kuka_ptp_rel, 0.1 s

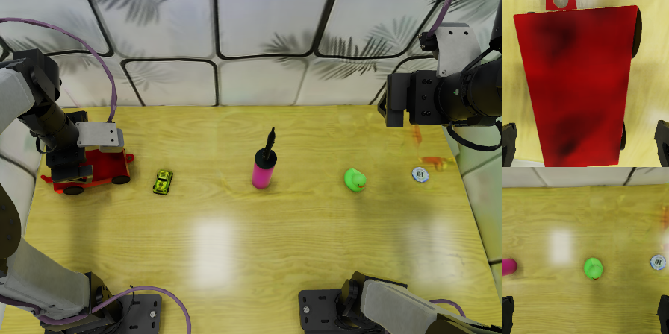R joints -13 74 91 -79 -6 -12, 275 -274 312, 46 1 -89, 1 -100 0, 90. L joints 13 102 68 -58 0 89, 298 303 79, -2 0 -100, -97 -24 2, 90. Camera 6 -2 700, 40 -6 -91, -3 -100 5

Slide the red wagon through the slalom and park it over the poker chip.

L: PTP_REL {A1 0.00, A2 0.18, A3 -0.42, A4 0.65, A5 0.00, A6 0.00}
